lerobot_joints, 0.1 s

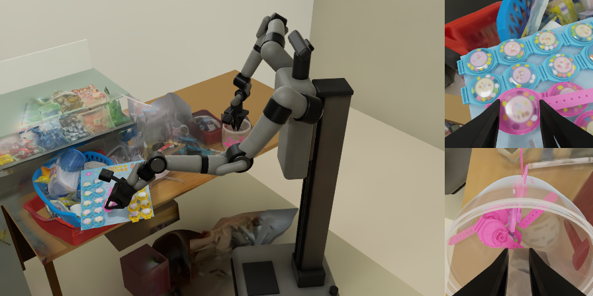R joints -49 100 -93 -119 21 27 -21, 157 -395 118, 0 1 -100, 82 -57 -1, 19. L joints -26 -5 8 -74 -17 51 -23, 690 193 199, 71 -13 -69, -20 -98 -2, 37. Camera 427 1519 1322, -9 -82 -56, -99 11 0
{"right_j1.pos": -48.7, "right_j2.pos": 99.8, "right_j3.pos": -93.2, "right_j4.pos": -118.9, "right_j5.pos": 21.3, "right_j6.pos": 26.6, "right_j7.pos": -20.6, "right_grip.pos": 21, "left_j1.pos": -25.6, "left_j2.pos": -5.1, "left_j3.pos": 7.8, "left_j4.pos": -74.2, "left_j5.pos": -17.2, "left_j6.pos": 51.4, "left_j7.pos": -23.0, "left_grip.pos": 41}

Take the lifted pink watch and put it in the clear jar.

{"right_j1.pos": -56.7, "right_j2.pos": 107.9, "right_j3.pos": -92.3, "right_j4.pos": -126.8, "right_j5.pos": 19.6, "right_j6.pos": 30.8, "right_j7.pos": -31.0, "right_grip.pos": 42, "left_j1.pos": -18.8, "left_j2.pos": -6.3, "left_j3.pos": 2.0, "left_j4.pos": -86.3, "left_j5.pos": -15.9, "left_j6.pos": 53.0, "left_j7.pos": -22.8, "left_grip.pos": 30}
